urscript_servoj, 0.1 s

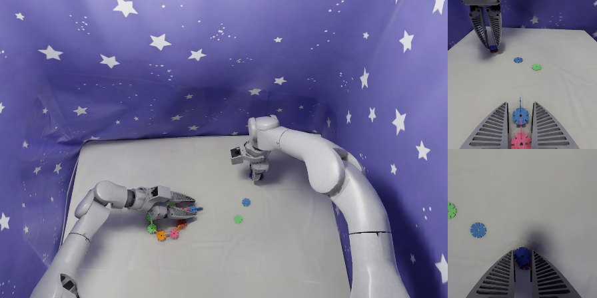R joints 49 -3 -145 -60 64 -24 48, 570 -84 42, 0 0 -100, 99 11 0, 29. L joints 33 58 35 -84 -22 -2 -67, 447 153 44, 6 -76 -64, -100 -8 0, 43. Camera 20 60 1281, 47 -3 -88, -5 -100 0
servoj([0.8617, -0.0437, -2.5350, -1.0459, 1.1198, -0.4123, 0.8315]) # right
rq_move(193) # right
servoj([0.5752, 1.0139, 0.6087, -1.4720, -0.3844, -0.0265, -1.1653]) # left
rq_move(163) # left

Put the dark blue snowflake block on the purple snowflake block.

servoj([0.8741, -0.0982, -2.5604, -1.0564, 1.0976, -0.3641, 0.8362]) # right
rq_move(197) # right
